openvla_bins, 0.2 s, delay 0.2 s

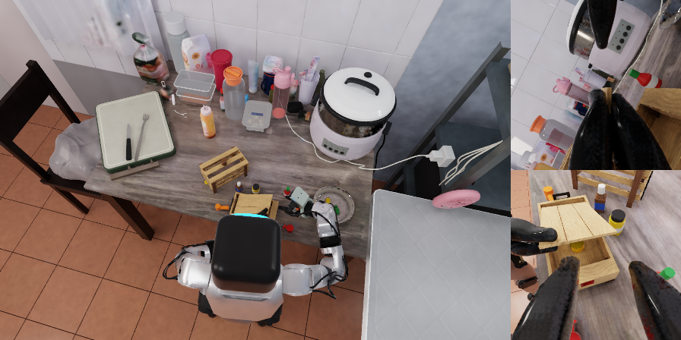R 109 122 1163, -74 -15 66, 53 -73 44, 39. L 38 159 1173, 66 -71 23, 38 59 71, 3. Camera 1191, 2 -51 -86

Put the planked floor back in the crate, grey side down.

128 128 128 128 128 128 132 127 129 129 127 127 128 0
